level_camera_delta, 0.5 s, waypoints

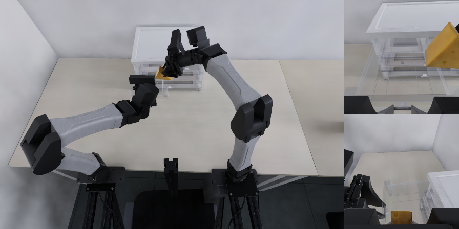R -48 603 533, -92 39 9, 11 2 99, 22. L -122 695 482, 1 43 90, 100 2 -2, 26. Camera 876, -2 87 48, 100 2 0

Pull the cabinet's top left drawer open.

R436498526500501499478 L494498494500502500474
